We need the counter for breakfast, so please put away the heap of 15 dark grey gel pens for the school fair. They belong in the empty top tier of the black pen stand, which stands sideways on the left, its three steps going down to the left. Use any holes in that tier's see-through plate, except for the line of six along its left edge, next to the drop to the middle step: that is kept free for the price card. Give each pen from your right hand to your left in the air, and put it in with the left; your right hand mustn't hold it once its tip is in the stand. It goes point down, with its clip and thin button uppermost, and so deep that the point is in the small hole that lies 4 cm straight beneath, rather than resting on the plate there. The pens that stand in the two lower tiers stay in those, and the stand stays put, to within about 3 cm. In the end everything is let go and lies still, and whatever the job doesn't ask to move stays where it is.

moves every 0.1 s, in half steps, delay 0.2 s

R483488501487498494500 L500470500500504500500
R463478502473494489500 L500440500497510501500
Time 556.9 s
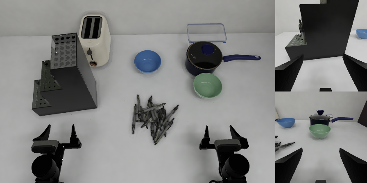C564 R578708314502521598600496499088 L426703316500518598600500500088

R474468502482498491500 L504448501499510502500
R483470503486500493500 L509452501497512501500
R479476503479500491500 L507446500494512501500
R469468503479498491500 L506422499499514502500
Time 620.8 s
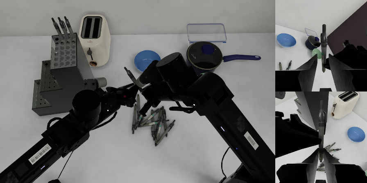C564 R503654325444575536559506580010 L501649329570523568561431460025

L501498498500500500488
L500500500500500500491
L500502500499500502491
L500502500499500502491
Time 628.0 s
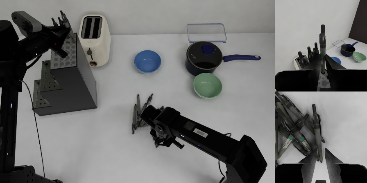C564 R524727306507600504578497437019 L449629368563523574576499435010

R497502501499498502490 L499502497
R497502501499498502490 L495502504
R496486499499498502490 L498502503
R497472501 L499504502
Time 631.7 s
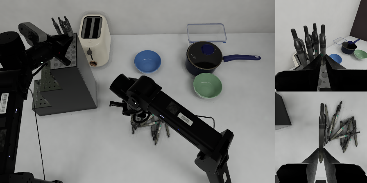C564 R494694322489598515599512489010 L448639368562524575577499436010

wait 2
R500486500505490503491 L500500500500500500514
R500470500508480506491 L500500500500500500509
R502460501512474508491 L500500500500500500506
R503458502512472508491
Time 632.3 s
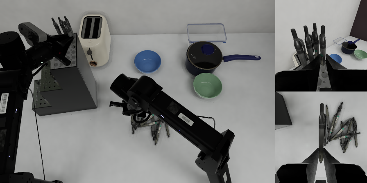C564 R494692322487598516599514494010 L448639368562524575577499436018

R504460501512472508491 L492496490
R504462501512472508491 L483492479
R504462501513472506491 L482480462501502498508
R507462500513472506491 L482472452500502500508
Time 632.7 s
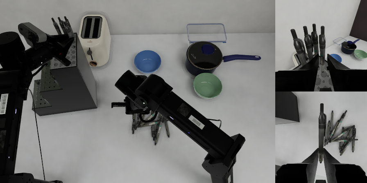C564 R496684322479596520597519512010 L447638366562524575577499437018

R509464501514474507491 L500474440500502500505
R509462501514474507491 L514482432
R507462500514472507491 L528490430498504499500
R508464498516472506491 L530496434495502497500
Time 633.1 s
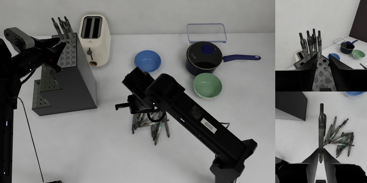C564 R498678322472593524593521529010 L445632356561523576578499437025

R510462499517474507491 L532500437488500489500
R509462501517474507491 L536502440483498482500
R511462502517474507491 L542506441481498478500
R510462499517474507491 L546508446480496477500
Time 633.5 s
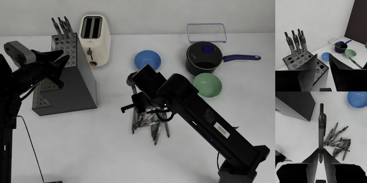C564 R500672322465590527587520544010 L451631344563523574577495437025

R509462501517474507491 L548510450478496478500
R507462500520474506491 L551512452478496478500
R506460502520474506491 L553516456478496478500
R505458503520474506491 L552516458480494477500
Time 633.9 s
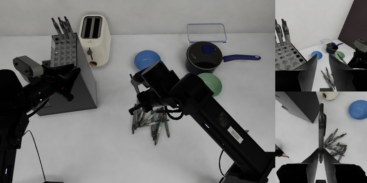C564 R503665323458585531578517561010 L462632332566523572575474439025

R501458506520474506491 L553516464480492477500
R498456506522474507491 L556514470481494478500
R490456508522476507491 L558518479481494478500
R482460512522476507491 L559522484481494478500
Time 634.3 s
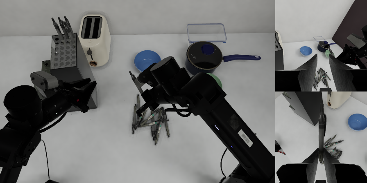C564 R504659324451580534567510573010 L474636324568524569571456445025

R483474508516484506491 L534510492491494484500
R489488502507492504491 L529508500493494486500
R493492500 L535512502491494484500
R494492498 L538516501490496486500
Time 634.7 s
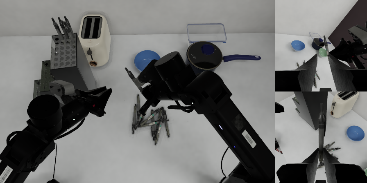C564 R503654326446576536560505580010 L482640321569523568567444451025

R494492498 L522508503494496491500
R494492498 L516504506496498492500
R496494499 L517504507496498492500
R498496499 L520508506496498492500
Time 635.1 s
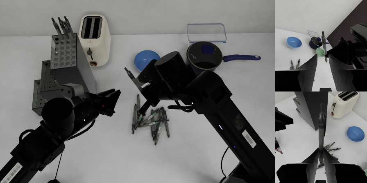C564 R502654325446576536559505580010 L487643321569524568564438456025

L517506504497498493500
L514504504497498493500
L512504503497498493500
L512504503497500493500
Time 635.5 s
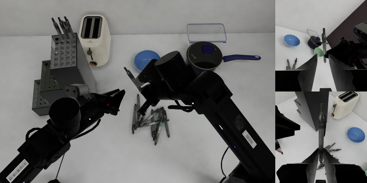C564 R502653325445575536559505581010 L491645322570523568562433459025

L512504503
L508500503
L504498501
L502496501
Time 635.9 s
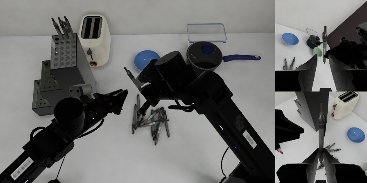C564 R502653325444575536559505581010 L493646323570523567561431460025

hold
hold
hold
hold
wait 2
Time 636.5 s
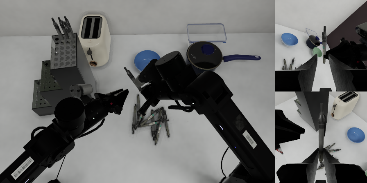C564 R502653325444575536559505581010 L493646323570522567560431460025

hold
L524506514
L546510528
L544510532
L528502526
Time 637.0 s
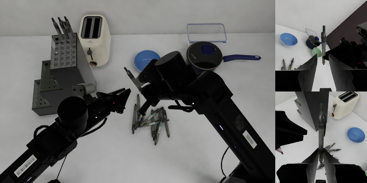C564 R502653325444575536559505581010 L497648325571523567561431460025

L515494517
L509492511
L504494505501500498474
L501494503501500498474
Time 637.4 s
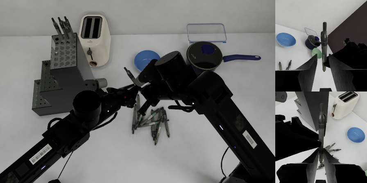C564 R502653325444575536559505581010 L502649329570523567561431460025

L499494502501498498487
L498496503500498500491
L498496503500498500491
L496498502500498500491
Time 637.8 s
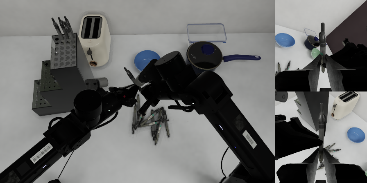C564 R502653325444575536559505581010 L502649329571523567560431459010

R500500500501500498514 L496498502
R500500500501500498509
R500500500500500500506
hold
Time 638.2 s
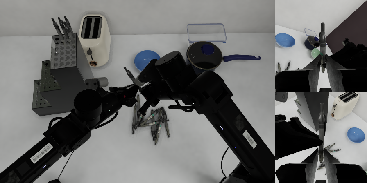C564 R502653325444575536559505581019 L502649330570523568561431460010

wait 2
R509488494 L490492508
R521474487 L479484517
R526490479492508497500 L471462522507502507491
R527516475487516494500 L469448520514504514491
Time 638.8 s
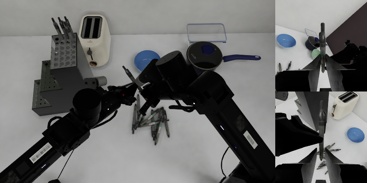C564 R503651325444575536559505581019 L499647331570522568561431461010

R524530475483520493500 L474444517515506517491
R519538482484522494500 L471452522515506520491
R516542484484524494500 L466456530515506520491
R512544486486524496500 L463460533514506522491
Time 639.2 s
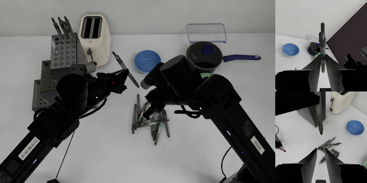C564 R507654320450579535565509575019 L494636336568521570565438455010

R511544488488526497500 L462460535514504522491
R511544488489526495500 L459462535516506523491
R509540489489524495500 L464468532514506519491
R512550489487530494500 L464474529514506519491
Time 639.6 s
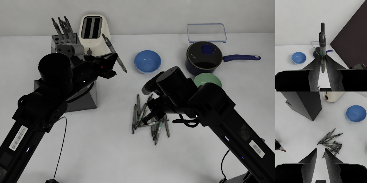C564 R510664316459585533577513563019 L485626344566523571572453449010

R514560486487534494500 L459476528514506519491
R513564485486538493500 L453478527514506519491
R512564486487538494500 L449482526514506519491
R512564486488540492500 L444490523512506518491
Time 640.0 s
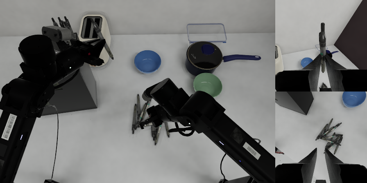C564 R513675313470590531588513546019 L476619350565523572575465444010

R513564487488540492500 L440496518512506518491
R513566487491540492500 L440504510514506519491
R515568488492542490500 L440508508514506519491
R512568489494542491500 L441514506514508519491
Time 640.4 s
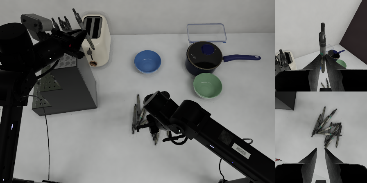C564 R515688309482594529597511524019 L462617355563524574578479441010

R513568492495542489500 L439518505514508519491
R513566492495542489500 L441522509512508518491
R512566493498540489500 L443522513512506518491
R509540497500528493500 L467516509507506512491
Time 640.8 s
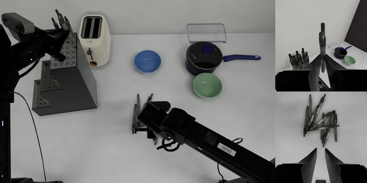C564 R517702306495597526600505499019 L450619357562524575578493438010

R507536500502524494500 L483516518504506505491
R508536503500524493500 L491516525
R509542501499524490500 L488516528
R509528501503518492500 L491510521
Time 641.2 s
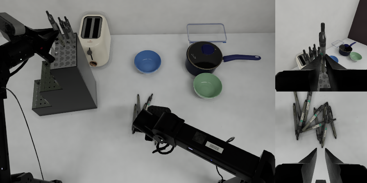C564 R517710305503597524599501483019 L444622360562525575577498436010

R507512500503510495500 L502504516
R506502502502504497500 L506504516
R508502503 L510508517
R508502503 L509508516
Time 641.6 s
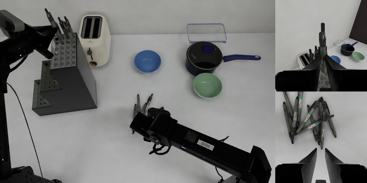C564 R517713305507597523597499476019 L442624364561524575578499437010

R508500503 L509506516
R508500503 L506506516
R508502503 L506508516
R506502502 L505506511
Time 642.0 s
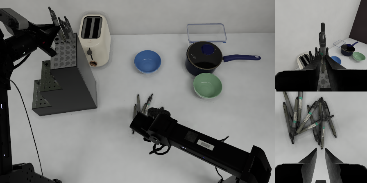C564 R518713305507597524597499476019 L443625367562524575577499436010

R503502499 L504504505
R503500499 L503502502
L503502502
L503502502
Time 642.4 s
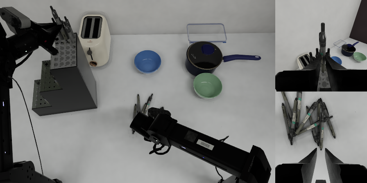C564 R518714305508597524597498476019 L444625368562524575577499436009

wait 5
R495516489 L497514498
R491532477500502500500 L495528497
R488544482499504502500 L495526497
R491550496 L498516499
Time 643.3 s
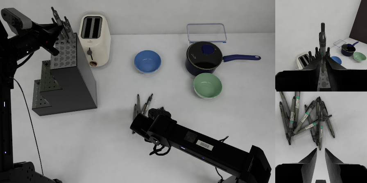C564 R518716303509597523597497475019 L444629368562525574577498436009

R493548507 L499506497
R495544511
R493532510 L498498499
R496524507 L498498503
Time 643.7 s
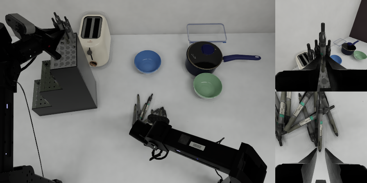C564 R518725303510597523596496473019 L444631368562525574577498436009

R494516506 L496498499
R495514504 L494500494
R494510501499500502481 L498500492
R494508501499500502481 L505500489
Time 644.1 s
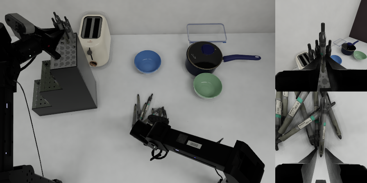C564 R518728304509597524596497473019 L444631368562524574577498436009

R501508498497500501490 L502500497
R501508498497500501491 L496500502
R499496497497498501491 L499502502
R499484497 L503506499
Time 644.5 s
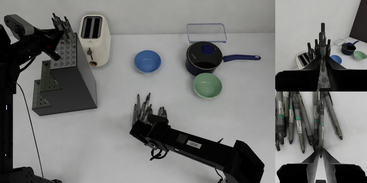C564 R517728304508597524596499473010 L444631367562524574577499436009

R501460496496496499491 L503516499
R498438499497494501491 L500526500
R482428509495486504491 L499526502
R470432516492480504491 L499524502
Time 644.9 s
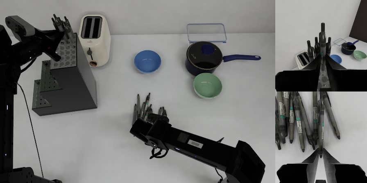C564 R518723304508597523597498474010 L444634367563525574577498436009

R467444517492480504491 L500518500
R462448518491480503491 L500514500
R454448522491478503491 L500512500
R457452522492478504491 L500512500
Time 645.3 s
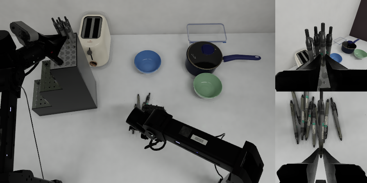C564 R512712308504598519599499485010 L444638367563525574577498436009

R457454522492478504491 L500508500
R455454520492478504491
R458458520494480506491
R473470511495486504491
